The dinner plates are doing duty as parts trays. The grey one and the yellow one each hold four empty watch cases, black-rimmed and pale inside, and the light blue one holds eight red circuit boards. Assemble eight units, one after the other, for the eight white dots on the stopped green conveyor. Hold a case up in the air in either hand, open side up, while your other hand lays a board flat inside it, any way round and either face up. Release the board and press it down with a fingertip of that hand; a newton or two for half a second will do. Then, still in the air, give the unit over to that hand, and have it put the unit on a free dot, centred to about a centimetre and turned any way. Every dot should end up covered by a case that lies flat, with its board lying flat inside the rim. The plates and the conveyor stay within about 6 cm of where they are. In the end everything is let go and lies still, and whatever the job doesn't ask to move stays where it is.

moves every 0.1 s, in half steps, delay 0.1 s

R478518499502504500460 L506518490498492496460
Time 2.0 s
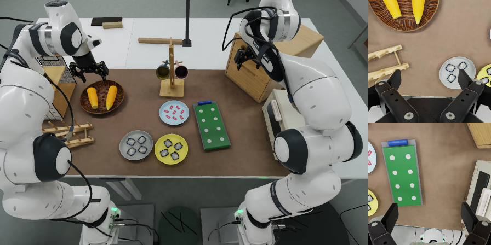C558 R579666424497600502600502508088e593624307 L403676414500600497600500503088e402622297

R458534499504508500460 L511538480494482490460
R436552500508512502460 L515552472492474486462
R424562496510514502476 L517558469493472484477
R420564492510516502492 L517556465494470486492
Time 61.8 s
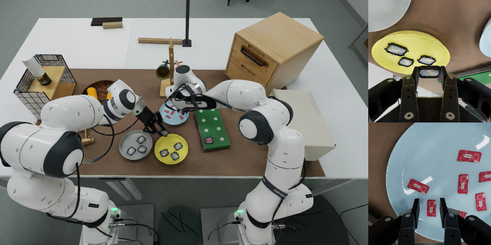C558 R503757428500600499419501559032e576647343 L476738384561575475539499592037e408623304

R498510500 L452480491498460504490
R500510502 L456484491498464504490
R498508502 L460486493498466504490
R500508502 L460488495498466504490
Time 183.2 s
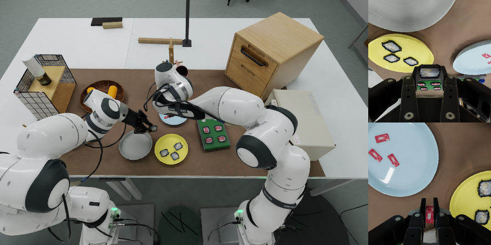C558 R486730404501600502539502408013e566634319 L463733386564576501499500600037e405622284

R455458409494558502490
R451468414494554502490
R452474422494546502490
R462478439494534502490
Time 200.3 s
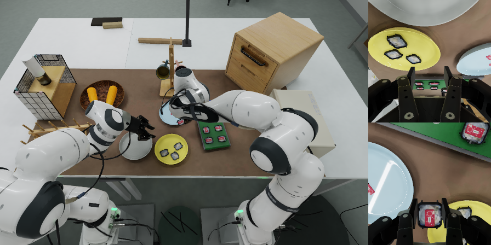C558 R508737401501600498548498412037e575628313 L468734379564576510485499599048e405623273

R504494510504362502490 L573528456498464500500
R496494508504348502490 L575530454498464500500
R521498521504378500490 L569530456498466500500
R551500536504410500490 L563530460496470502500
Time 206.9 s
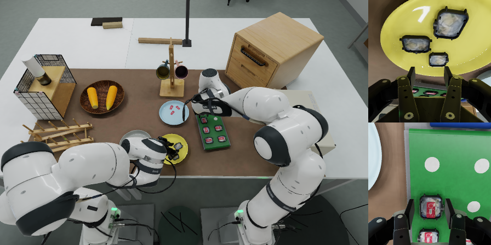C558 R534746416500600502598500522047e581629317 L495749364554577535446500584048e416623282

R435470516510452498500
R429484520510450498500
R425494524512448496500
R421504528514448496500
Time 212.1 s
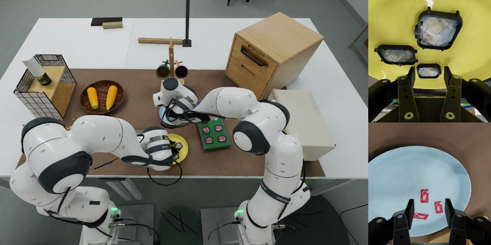C558 R487750427497596527416483551047e567642333 L497757371554577535446500584048e418625303

R504498496
R504498496
R504500496
R504500496
R502500496
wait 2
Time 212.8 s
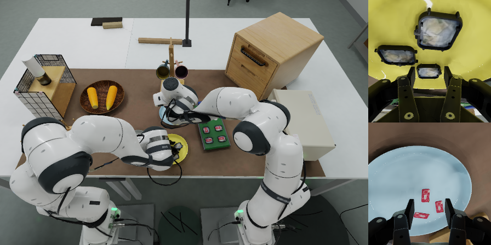C558 R487750427497596527416483551047e568641333 L496757371554577535445500584048e418625303

hold
hold
R498506502484502500486 L502500500500500500460
R496510504468502497486 L502500500500500500460
R494516504456500497486 L502500500500500500460
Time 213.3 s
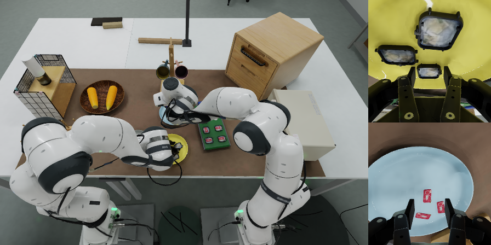C558 R488750426498597525416485552040e568642333 L497757371554577535445500584042e418625303

R486522508450500498500 L502500500500500500464
R480538509460498501500 L502490500500500500464
R478550509472498503500 L502482500500500500464
R476544509482498505500 L498466502502504500490
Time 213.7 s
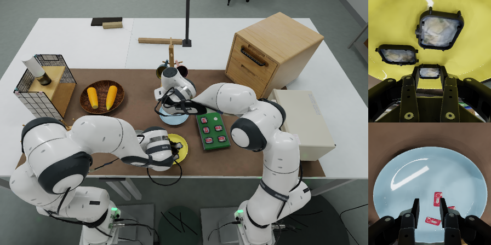C558 R490751425502600506416499554032e567646338 L497757370554577534446501584037e418625302

R476530507488500506500 L492452504502506502490
R478512505492500506500 L476440507502512500490
R482502505492500504500 L474448501502512500490
R484500506492500504500 L458440503502518500490
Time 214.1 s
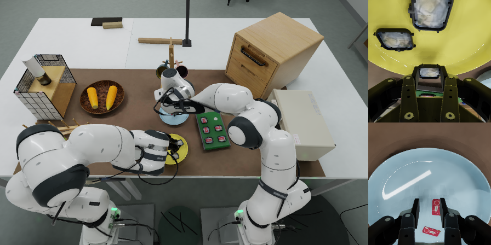C558 R489756426502600503416500554032e566650341 L498751372556577531450500587037e418624294

R484502506494500504500 L460454501502514500490
R486506508494500504500 L444452510500520500490
R490506506 L433452516500524500490
R494506504 L435458518500522500490
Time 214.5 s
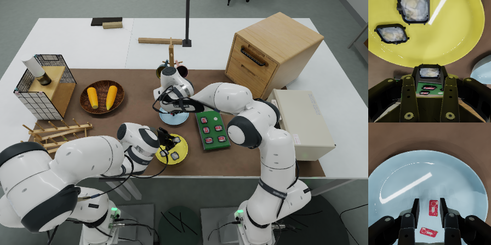C558 R488756426501600500416501554032e566651342 L492743374559577525461500592037e414623281

R498502502 L427460524500524500490
L421464528500528500490
R500496498 L429470528500526500490
R502502496 L425472534500526498490
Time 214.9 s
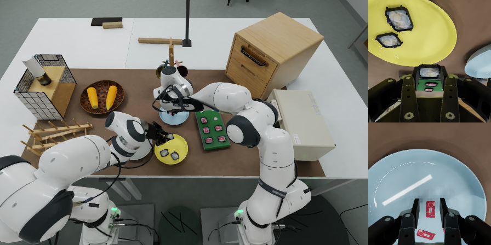C558 R487756426500600499416501554032e565653343 L482738377561577516474501596037e411623275

R502506496 L429476534502528498490
R504510498 L433478536502528498490
R504510498 L455482533504520498490
R504510498 L463482535504518498490
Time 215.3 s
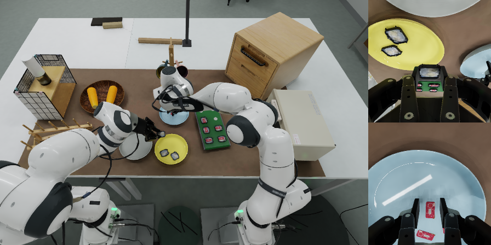C558 R487757426500600499416501554032e565653344 L473736379563578509484502599037e410623275

R504510498 L471486533504518498490
R502510500 L471486533504518496490
R502510500 L471488537504516496490
R502510500 L475492535502512496490
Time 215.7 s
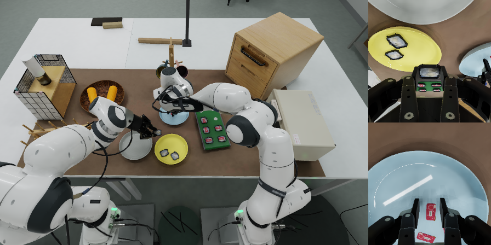C558 R487758426500600498416501554032e565653344 L468734380563578505491501600037e409623276

R502508500 L479494535502510496490
R502508502 L481494535502510496490
R502508502 L481494535502510496490
R502508502 L479494535502510496490
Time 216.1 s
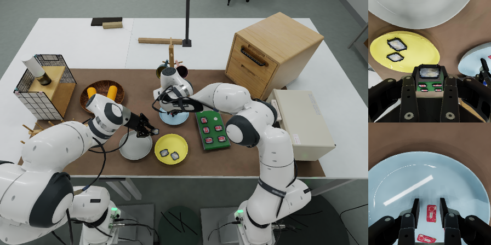C558 R487759426501600498416502554032e565653344 L465733381563578502495501600037e409623278

R502508502 L483496533502508496490
R502506502 L487496532502506496490
R502506504 L493496528502506496490
R502506504 L495496526504506496490
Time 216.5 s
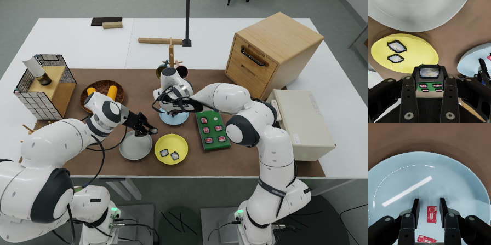C558 R487759426501600498416502554032e565653344 L464733382563578501497501600037e409622280

R502506502 L495496526504504496490
R504506502 L493496526504504496490
R506504500 L495498524
R506504500 L497500518
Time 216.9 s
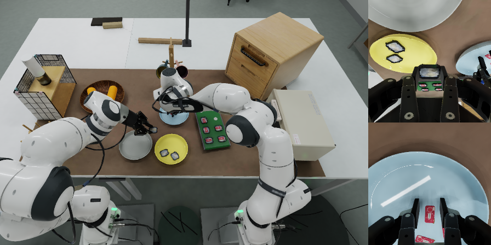C558 R487759426500600498416501554032e565653344 L463733384564577501498500600037e409622281

R506504498 L500502510
R506504498
R506504498
R506504498 L500498496
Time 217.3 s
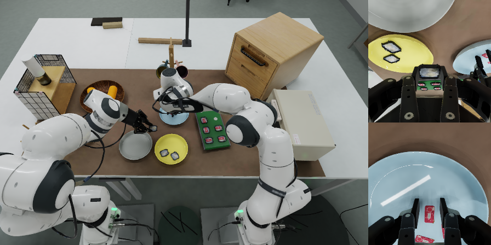C558 R487759426499600499416500554032e565653344 L463733386565576501499500600037e408622284

R506504498 L500498496
R506504498 L500498496
R506504498 L500498496
R506504498 L500498496
R506504498 L500498496
R506504498 L500498496
R506504498 L500498496
R506504498 L500498496
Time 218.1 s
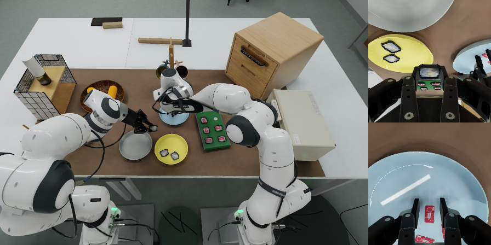C558 R487759426499600500416500554032e565653344 L463733386565576501499500600037e408622284

R506504498 L498500496
R506504498 L498502496
R506504498 L498504496
R506504498 L498504496
R506504498 L500502496
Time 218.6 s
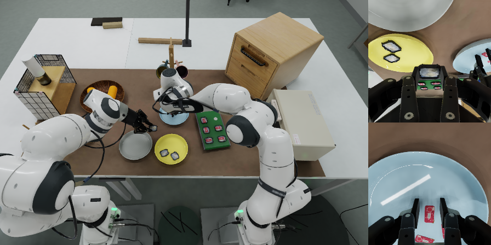C558 R487759426499600500416500554032e565653344 L463733386565576501499500600037e408622283

R506504498
R506504498
R506504498
R506504498
R506504498
R506504498
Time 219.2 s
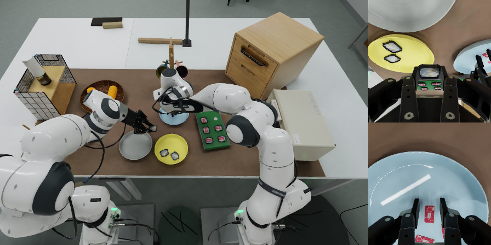C558 R487759426499600500416500554032e565653344 L463733386564577501499500600037e408622283

R506504498500500498468
R506504498500500498468
R506504498500500498470
R502506498500500500486
